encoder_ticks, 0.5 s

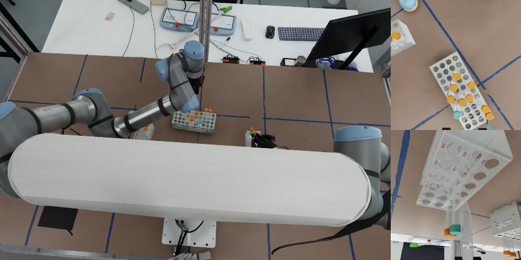R joints 14 -100 115 -22 54 222, 396 -299 176, 74 39 -54, -46 89 0, 15. L joints -45 -157 -91 -59 -120 -110, 522 26 331, -1 1 -100, 82 -58 -1, 36. Camera -151 -27 1394, 42 3 -91, 7 -100 0
2205,913,3352,1800,2663,4569,15,1534,263,1009,1382,681,792,36

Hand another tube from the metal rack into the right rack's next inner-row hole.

2202,937,3291,1836,2660,4569,0,1527,329,985,1291,621,607,36
